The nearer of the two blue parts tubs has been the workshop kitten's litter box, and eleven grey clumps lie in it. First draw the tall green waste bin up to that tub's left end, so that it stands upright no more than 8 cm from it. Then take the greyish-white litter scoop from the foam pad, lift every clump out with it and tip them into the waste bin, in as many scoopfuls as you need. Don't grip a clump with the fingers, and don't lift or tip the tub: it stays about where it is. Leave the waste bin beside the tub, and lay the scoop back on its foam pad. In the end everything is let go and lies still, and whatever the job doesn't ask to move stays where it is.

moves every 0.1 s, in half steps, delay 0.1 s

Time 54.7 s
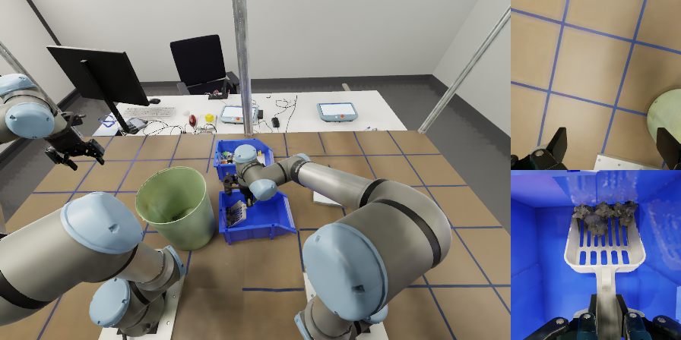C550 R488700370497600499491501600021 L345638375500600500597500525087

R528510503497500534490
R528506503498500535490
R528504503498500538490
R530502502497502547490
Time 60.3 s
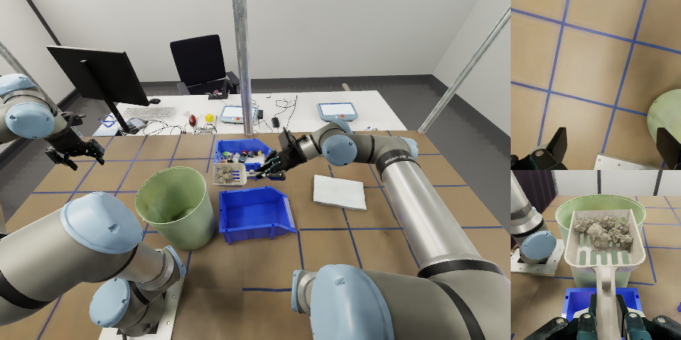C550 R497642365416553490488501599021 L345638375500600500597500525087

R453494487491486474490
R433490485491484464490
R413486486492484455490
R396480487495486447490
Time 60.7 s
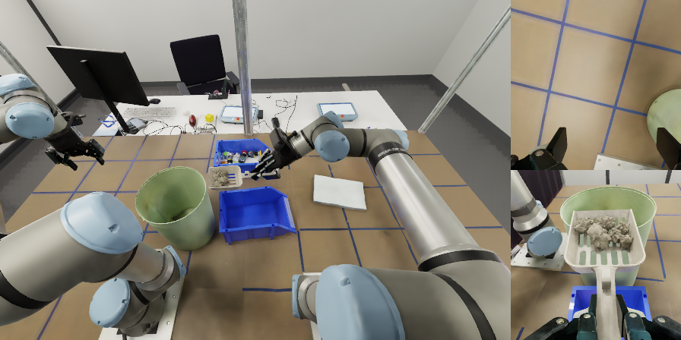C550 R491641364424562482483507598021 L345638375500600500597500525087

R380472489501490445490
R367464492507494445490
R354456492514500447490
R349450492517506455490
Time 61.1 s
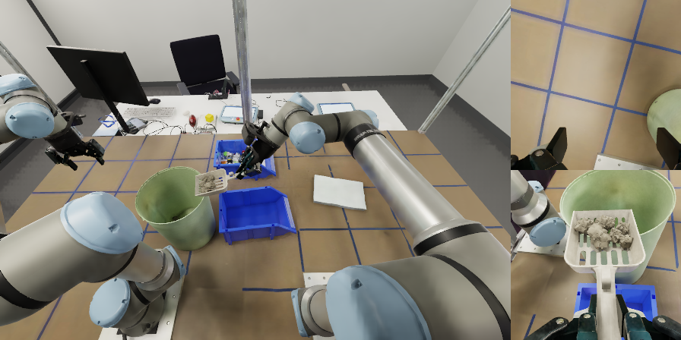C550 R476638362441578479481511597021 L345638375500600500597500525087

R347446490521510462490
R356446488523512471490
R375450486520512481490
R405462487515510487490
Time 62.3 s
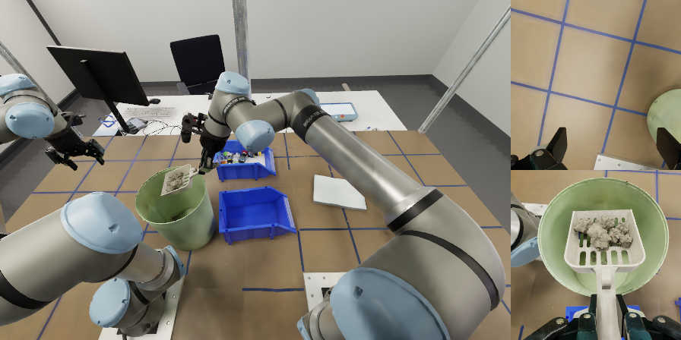C550 R451628360456590494489501599021 L345638375500600500597500525087

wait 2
R497512500500500490490
R492522499501500479490
R489532499502500470490
R486538499504500463490
R485542497504500461490
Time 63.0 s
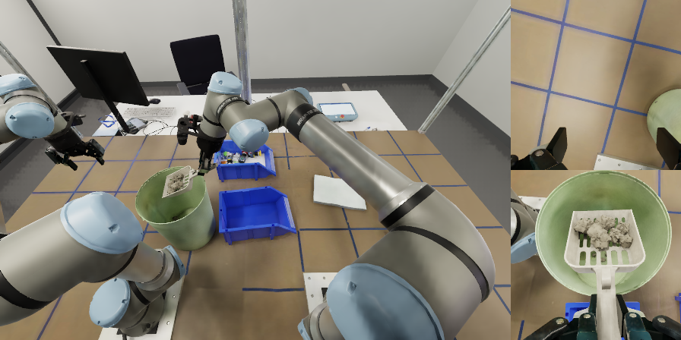C550 R450630360463593495489501599021 L345638375500600500597500525087

R485540497506500459490
R485542497504502458490
R483542498505502455490
R485538497504500458490
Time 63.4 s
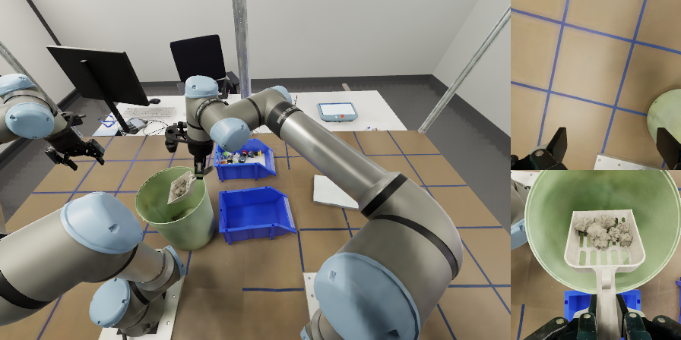C550 R448636360481598497489501599021 L345638375500600500597500525087

R483538498505500455490
R482536497505500449490
R482534497507500445490
R482532497506500441490
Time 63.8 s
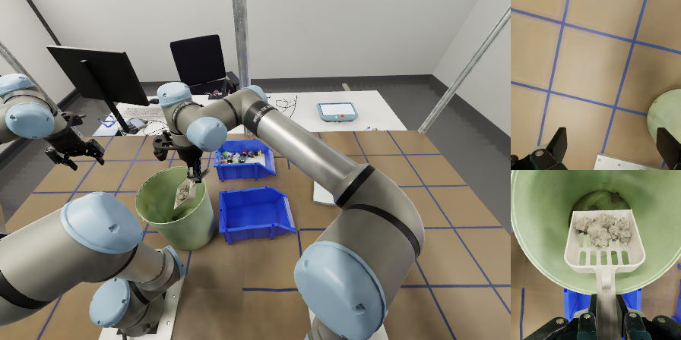C550 R446641360500600499490501599021 L345638375500600500597500525087

R482528497508500440490
R482524497506500438490
R482522497508500437490
R482520497508500437490
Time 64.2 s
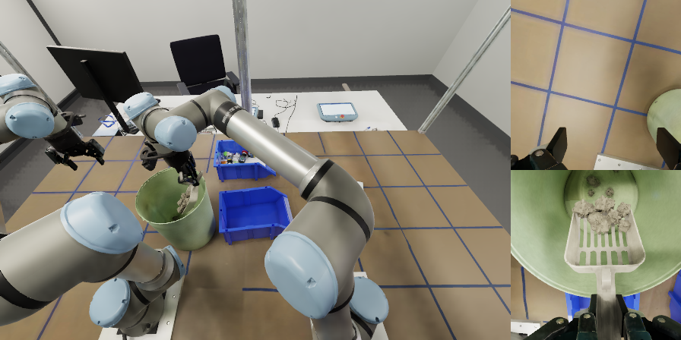C550 R443644359526597501490501600021 L345638375500600500597500525087

R485518497508500440490
R486516499506500444490
R492506499503498469490
R497498500500498497490
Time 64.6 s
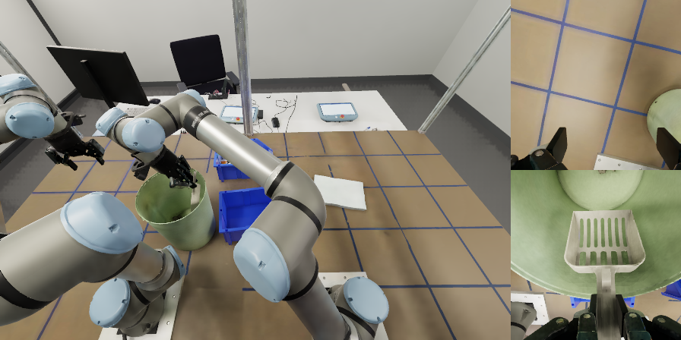C550 R442646359546589504491501600021 L345638375500600500597500525087

R504488499496498521490
R507482499495500538490
R511474501495500548490
R514470501495500553490
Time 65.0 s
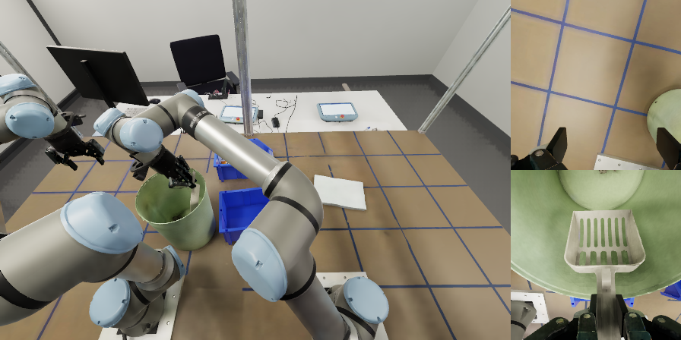C550 R441645359542591503490501599021 L345638375500600500597500525087

R514468501494500556490
R514466501494500556490
R514464501494500559490
R514462501494500559490
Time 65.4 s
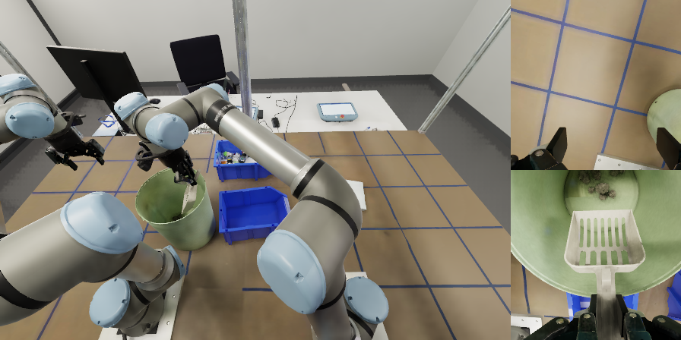C550 R443641359518598500490501599021 L345638375500600500597500525087

R514458501494500559490
R514456501494500556490
R511464501496500542490
R511462501496500542490
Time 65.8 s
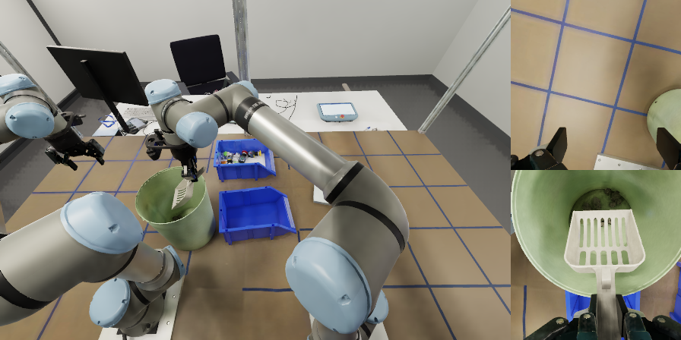C550 R444637359496600498490501599021 L345638375500600500597500525087

R511462501496500542490
R510468500496500537490
R510464500496500539490
R511462501496500542490
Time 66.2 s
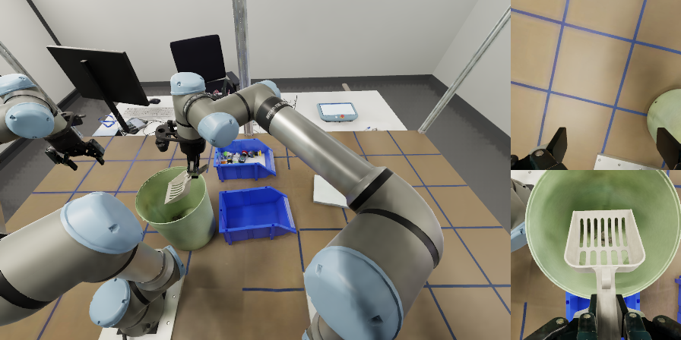C550 R445633359479598496489501599021 L345638375500600500597500525087

R508468501496500537490
R508476501497500525490
R506484501500500516490
R503492500499500508490
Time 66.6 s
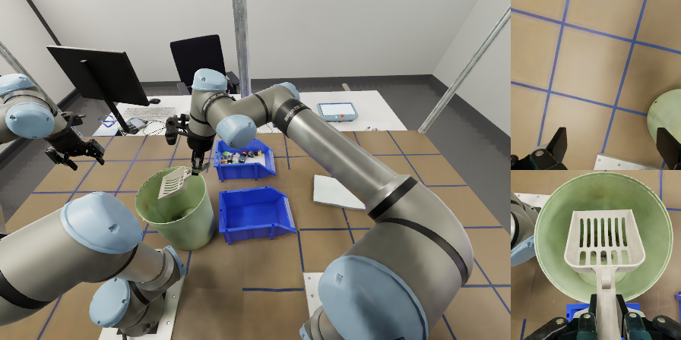C550 R446628359464593495489501599021 L345638375500600500597500525087

R503496500
hold
hold
hold
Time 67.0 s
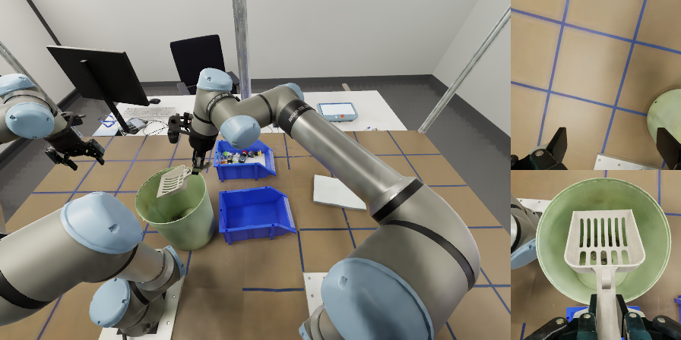C550 R446628360462592495489501599021 L345638375500600500597500525087

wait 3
R534498519503500495490
R622494558509502482490
R746484596515504465490
R729486587513504466490
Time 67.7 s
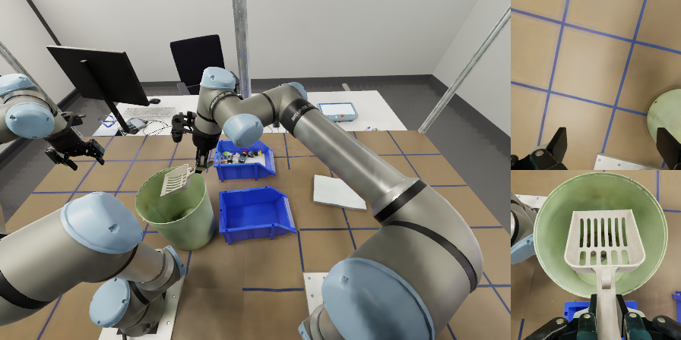C550 R454627364466594497490499599021 L345638375500600500597500525087

R821478587512502454490
R749482558507502464490
R807474538503500456490
R734480518501500466490
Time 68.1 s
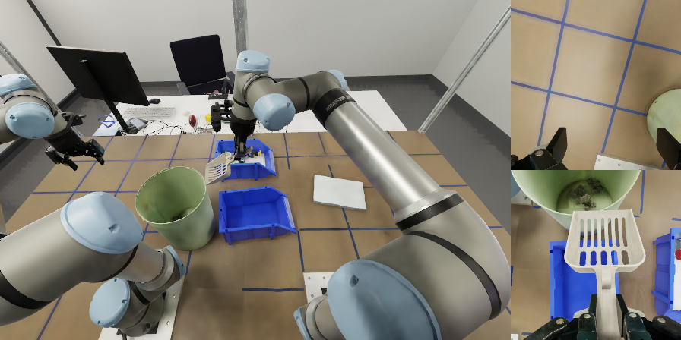C550 R484625373481598502490496599021 L345638375500600500597500525087

R759474501497498461490
R722476487496498467490
R666482486495498475490
R608488487497498484490
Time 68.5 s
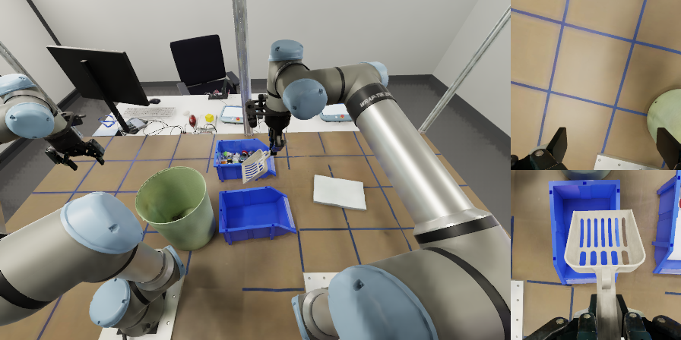C550 R514623375496600502490498599021 L345638375500600500597500525087

R559494490498500491490
R529498494
R513498497
R506500498
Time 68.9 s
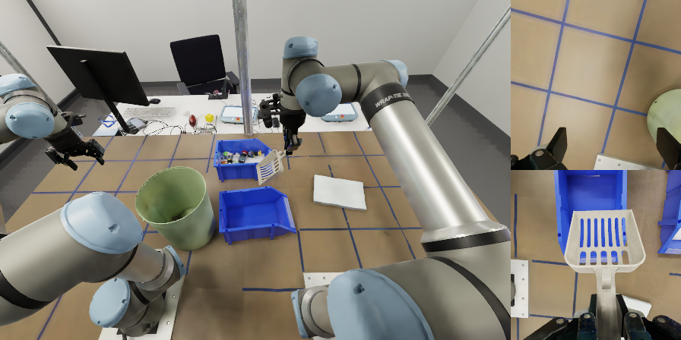C550 R525621373501600501489499599021 L345638375500600500597500525087

hold
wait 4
R501508507497500503490
R513530525492502506490
R532566552487504513490
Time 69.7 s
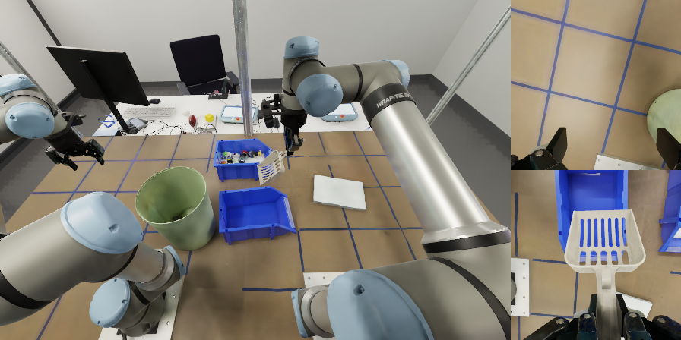C550 R525622373501600500490500599021 L345638375500600500597500525087

R559610581479506522490
R589652606474510531490
R622690625471514544490
R605658600476514537490
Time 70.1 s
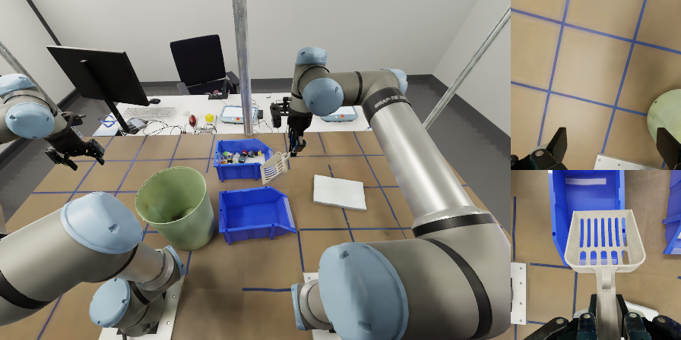C550 R531633382493599493492507599021 L345638375500600500597500525087

R632678601478518546490
R659696597483524555490
R633658575488520546490
R663680571493526555490
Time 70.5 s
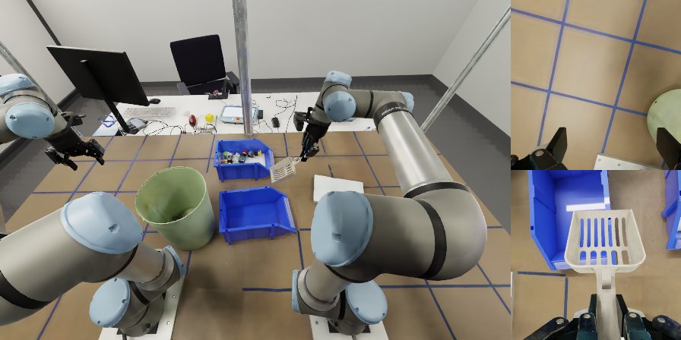C550 R549658396471594483497517599021 L345638375500600500597500525087

R687692559501532561490
R653656543502528550490
R679668532510534556490
R691672519520540559490
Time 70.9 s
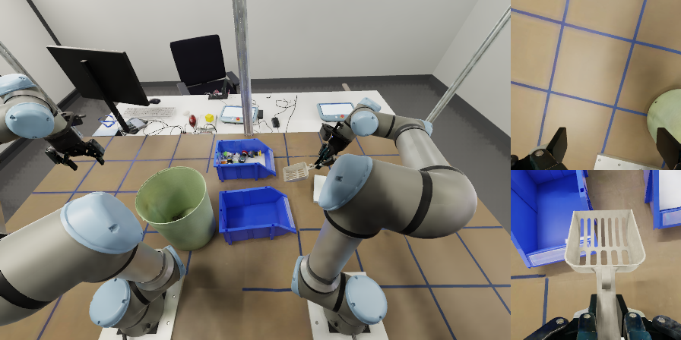C550 R566676402451586487504518598021 L345638375500600500597500525087

R655636510517534546490
R668640500524540548490
R670634487529544546490
R673632478533548543490
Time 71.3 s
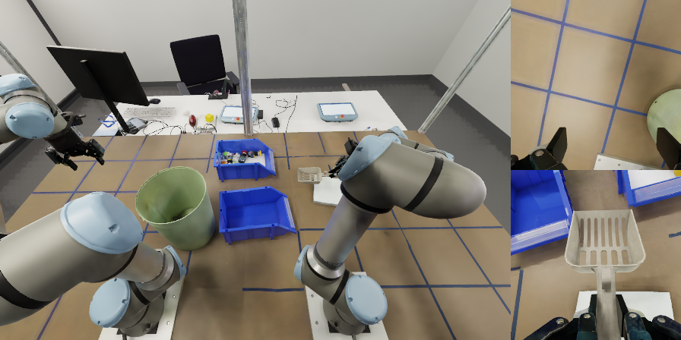C550 R589696404431572503517512598021 L345638375500600500597500525087

R665622471534550539490
R641602467531544532490
R607574472525534524490
R569548480517522515490
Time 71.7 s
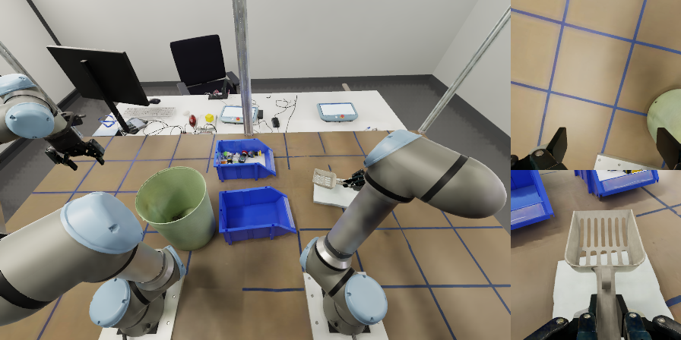C550 R608710401423559527535503594021 L345638375500600500597500525087

R540528488509514508490
R521514494505508503490
R510508497
R504504499
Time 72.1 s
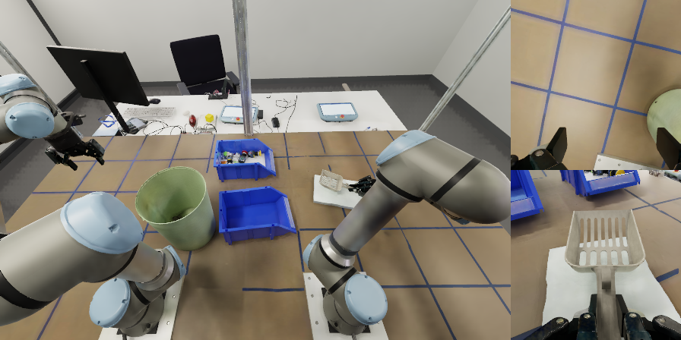C550 R612713399423555533540501592021 L345638375500600500597500525087

R503502500
hold
hold
hold
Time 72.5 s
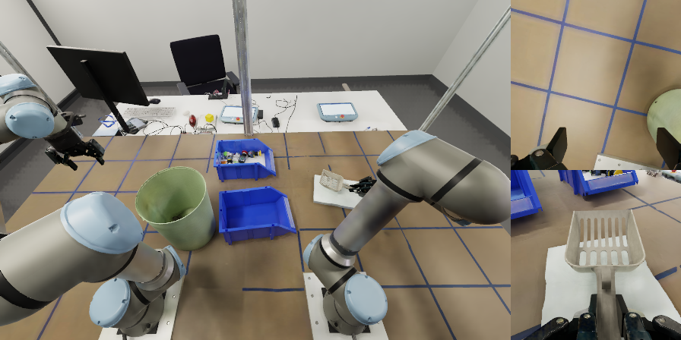C550 R613714399423555534541500591021 L345638375500600500597500525087

hold
R500512500
R500524500
R500536500
R500540500
R499536498
R499530498
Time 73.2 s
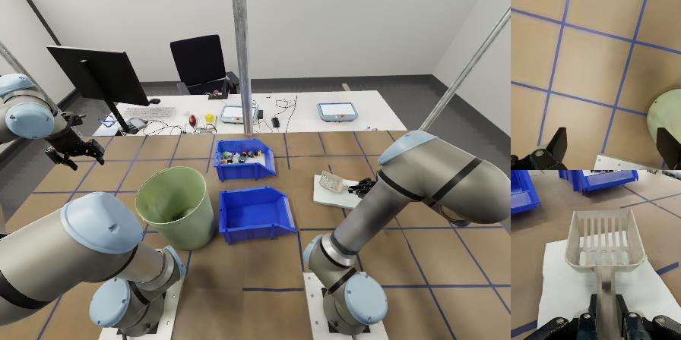C550 R613717399423555534541500591021 L345638375500600500597500525087

R499524498
R499522498
R500516500500498500527
R500510500500498500527
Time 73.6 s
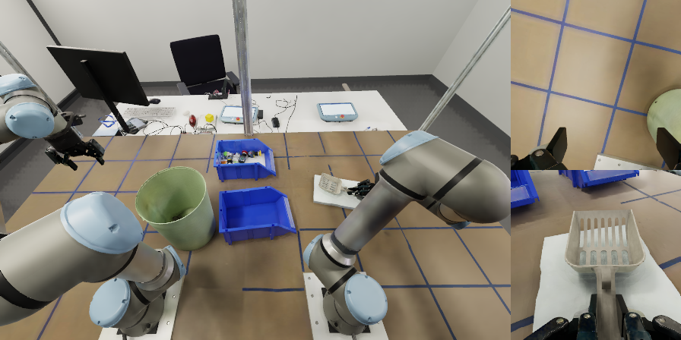C550 R613720399423555534541500591021 L345638375500600500597500525087

R500506500500500500527
R500502500499500498527
R500500500499500498523
R500500500499500498508
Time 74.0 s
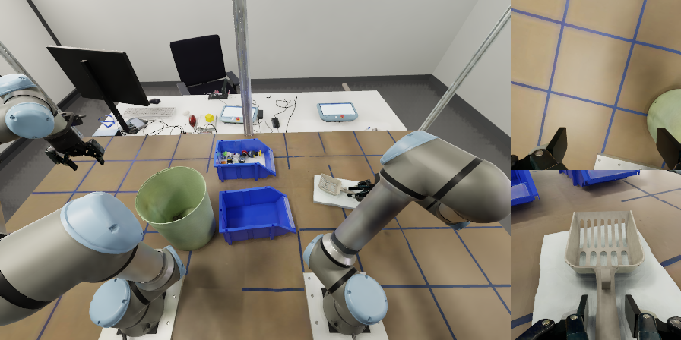C550 R613721399423555534541500591048 L345638375500600500597500525087

hold
hold
hold
hold
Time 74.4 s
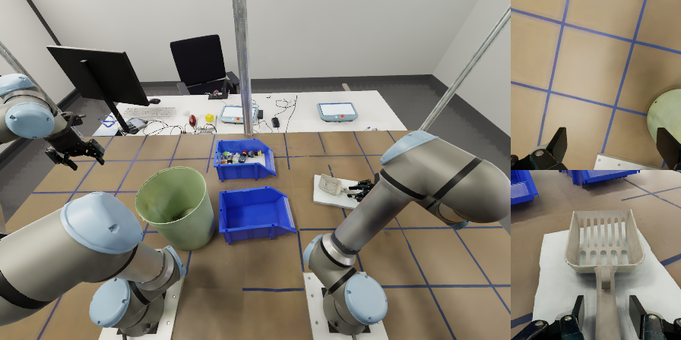C550 R613721399424555533540501591048 L345638375500600500597500525087

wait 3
R500488500501500502540
R502476499501500502540
R502466499501500502540
R503466500500500500540
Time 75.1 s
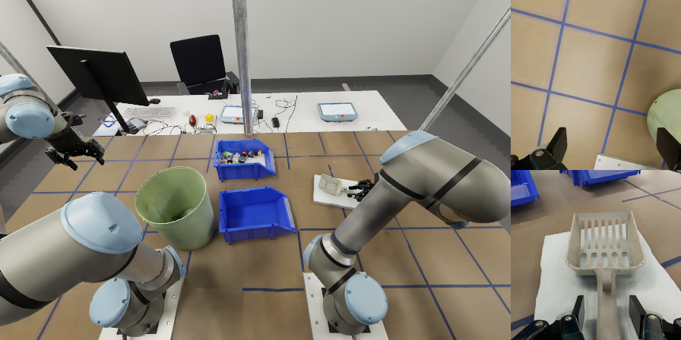C550 R612720399423555533540501592054 L345638375500600500597500525087

R507462499500500500529
R509458498500500500515
R512456496
R512462496
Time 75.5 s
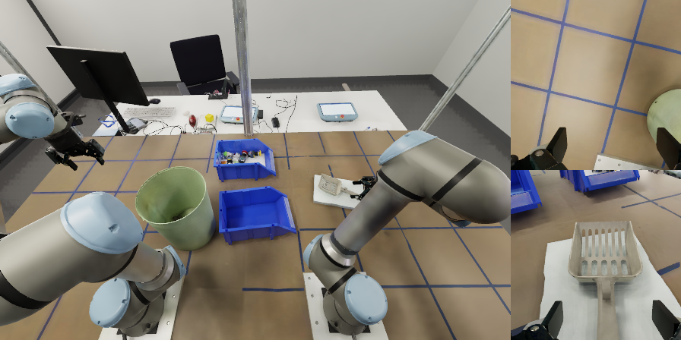C550 R613715399423555533540501592088 L345638375500600500597500525087

R512462496
R515460496
R516458495
R516456495
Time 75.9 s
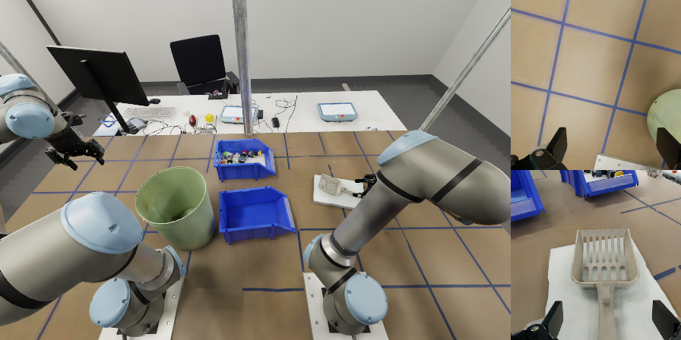C550 R614710398423555533540501592088 L345638375500600500597500525087

R518454493
R518452493
R515460496
R510472497
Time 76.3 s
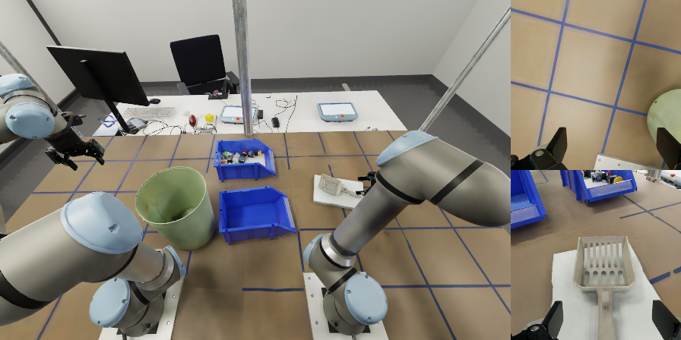C550 R616705398423555533540501592088 L345638375500600500597500525087

R509482498
R506492498
R504496499
R503498500
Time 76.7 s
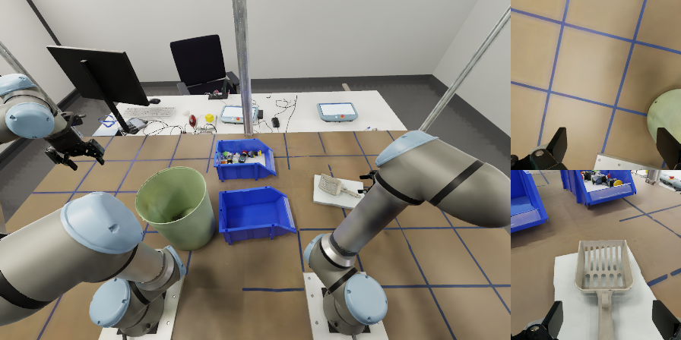C550 R616703397423555533540501592088 L345638375500600500597500525087

hold
hold
hold
hold
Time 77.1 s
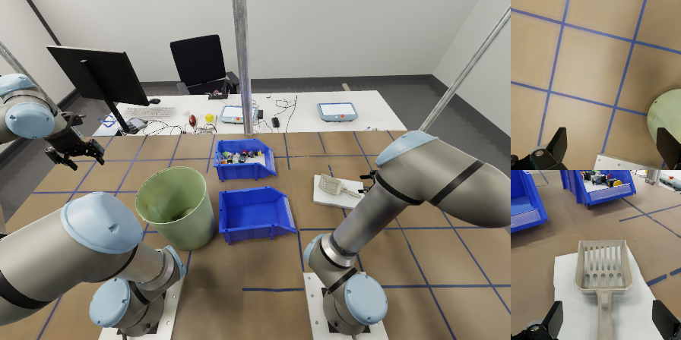C550 R617703397423555533540501592088 L345638375500600500597500525087

hold
hold
hold
hold
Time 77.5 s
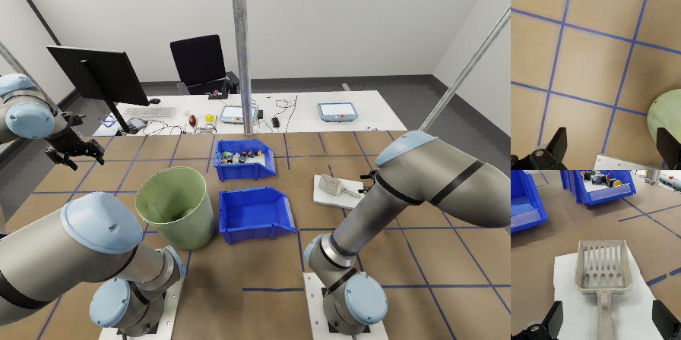C550 R617703397423555533540501592088 L345638375500600500597500525087

hold
hold
hold
hold
